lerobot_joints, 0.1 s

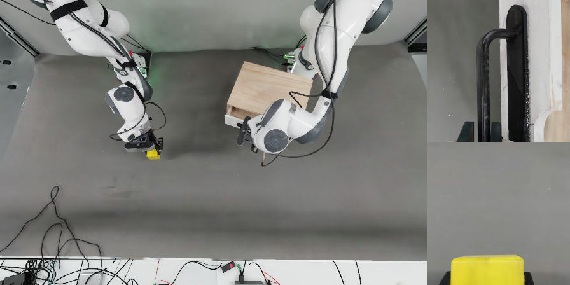R joints 27 11 -6 -137 -21 165 41, 531 -301 117, 32 0 -95, 4 -100 1, 52. L joints -18 29 -15 -94 -4 103 80, 473 190 154, -41 0 -91, -86 33 38, 13. Camera 823 27 1040, -34 -4 -94, 0 100 -4
{"right_j1.pos": 27.3, "right_j2.pos": 10.7, "right_j3.pos": -6.4, "right_j4.pos": -136.7, "right_j5.pos": -21.4, "right_j6.pos": 164.7, "right_j7.pos": 41.3, "right_grip.pos": 62, "left_j1.pos": -17.5, "left_j2.pos": 29.4, "left_j3.pos": -15.2, "left_j4.pos": -93.8, "left_j5.pos": -4.5, "left_j6.pos": 102.7, "left_j7.pos": 79.8, "left_grip.pos": 16}

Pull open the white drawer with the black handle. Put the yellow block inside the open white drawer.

{"right_j1.pos": 28.8, "right_j2.pos": 6.8, "right_j3.pos": -4.2, "right_j4.pos": -135.4, "right_j5.pos": -17.5, "right_j6.pos": 158.6, "right_j7.pos": 41.6, "right_grip.pos": 14, "left_j1.pos": -19.1, "left_j2.pos": 38.0, "left_j3.pos": -14.5, "left_j4.pos": -79.4, "left_j5.pos": -2.3, "left_j6.pos": 96.9, "left_j7.pos": 78.9, "left_grip.pos": 0}
